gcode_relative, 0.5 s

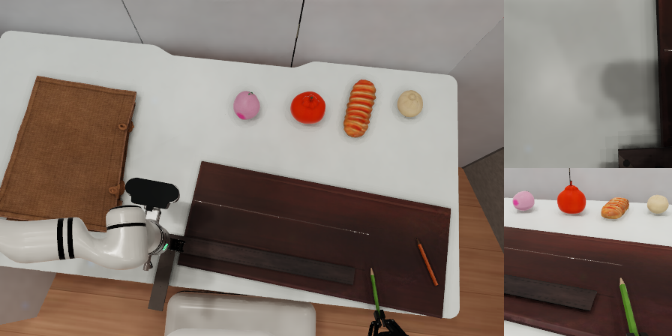R 116 -296 36, 87 19 -46, 21 -98 -1, 6. L 216 179 26, 1 0 -100, -8 -100 0, 32. Camera 177 -14 971, 24 3 -97, 11 -99 0

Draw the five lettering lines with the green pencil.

T1 G91 G1 X-0.9 Y-0.2 Z26.2 A0.0 B-0.1 C0.0 S0.0
T2 G91 G1 X0.0 Y0.0 Z0.0 A0.0 B0.0 C0.0 S0.0
